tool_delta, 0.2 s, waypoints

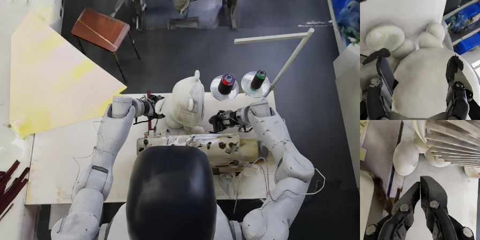R 141 1303 415, -78 62 5, -16 -27 95, 0. L -89 1290 487, 59 74 33, 7 -45 89, 72. Camera 1394, 0 95 31, 100 0 0

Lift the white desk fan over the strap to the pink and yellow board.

R497499502501500500500 L499501506501500498499
